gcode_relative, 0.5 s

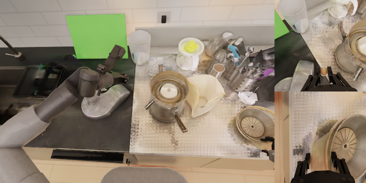R 310 -547 48, 42 36 -83, 88 8 48, 48. L 540 127 300, 62 -33 -71, -47 -88 0, 16. Camera 99 3 911, 50 9 -86, 5 -100 -7

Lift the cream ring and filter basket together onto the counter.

T1 G91 G1 X4.4 Y3.7 Z-7.2 A-0.3 B3.8 C-0.2 S45.8
T2 G91 G1 X0.0 Y0.0 Z0.0 A0.0 B0.0 C0.0 S0.0
